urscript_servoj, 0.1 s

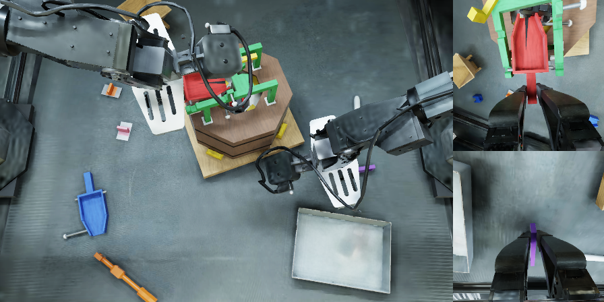R joints 10 6 36 0 56 1, -47 -203 19, 4 -17 -98, 98 18 1, 6. L joints -4 4 6 19 76 -21, 40 85 187, 31 -11 -94, -93 -23 -28, 11. Camera -247 -8 722, 33 1 -94, 0 -100 0
servoj([0.1660, 0.1132, 0.6351, -0.0029, 0.9817, 0.0116]) # right
rq_move(231) # right
servoj([-0.0741, 0.0716, 0.1042, 0.3334, 1.3204, -0.3702]) # left
rq_move(209) # left

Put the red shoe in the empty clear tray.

servoj([0.1688, 0.1156, 0.6389, -0.0079, 0.9798, 0.0180]) # right
rq_move(148) # right
servoj([-0.1405, 0.0648, 0.1198, 0.4343, 1.3687, -0.3952]) # left
rq_move(255) # left
